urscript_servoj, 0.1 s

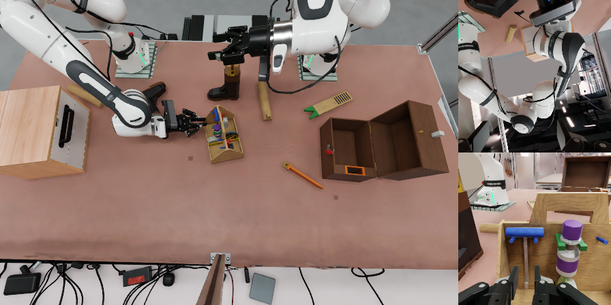R joints -21 42 49 -124 67 136 -145, 413 -91 122, -25 91 -34, 97 26 -2, 24. L joints -35 -8 -8 -127 -100 130 -51, 353 -29 479, -6 -98 -21, 97 -11 20, 83. Camera 836 32 936, -32 -1 -95, -2 100 0
servoj([-0.3626, 0.7259, 0.8513, -2.1698, 1.1711, 2.3822, -2.5276]) # right
rq_move(187) # right
servoj([-0.6176, -0.1477, -0.1405, -2.2165, -1.7459, 2.2637, -0.8855]) # left
rq_move(18) # left

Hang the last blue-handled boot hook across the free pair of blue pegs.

servoj([-0.3581, 0.7147, 0.8392, -2.1684, 1.1298, 2.3534, -2.4953]) # right
rq_move(186) # right
servoj([-0.6117, -0.1958, -0.1568, -2.1529, -1.3764, 2.2511, -1.1686]) # left
rq_move(19) # left
